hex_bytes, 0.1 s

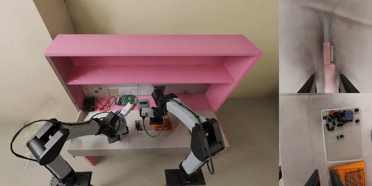R 83 741 405, -34 94 0, 1 1 100, 13. L -124 855 358, 35 93 12, 30 1 -95, 27. Camera 873, 1 76 65, 100 -2 0

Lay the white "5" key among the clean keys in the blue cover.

800800800800800800E068087D87197E77D97FAB7A
